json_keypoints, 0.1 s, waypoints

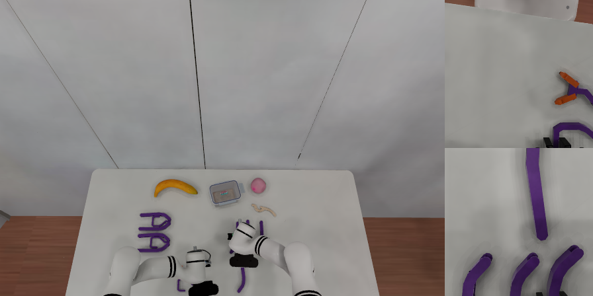R 413 -103 17, 24 -1 -97, 3 100 0, 23. L 307 52 14, 17 2 -99, -12 99 0, 15. Camera 67 -22 1351, 50 -1 -87, -1 -100 1
{"right": {"points": [384.2, -101.8, 133.2, 412.6, -124.1, 16.8, 414.0, -81.6, 16.8]}, "left": {"points": [286.1, 49.5, 132.1, 304.5, 68.9, 13.8, 308.8, 34.4, 13.9]}}

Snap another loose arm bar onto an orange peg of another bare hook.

{"right": {"points": [383.1, -100.5, 131.6, 411.6, -118.5, 15.1, 412.9, -83.6, 15.2]}, "left": {"points": [284.6, 49.9, 128.6, 303.1, 66.7, 10.4, 306.7, 37.4, 10.4]}}
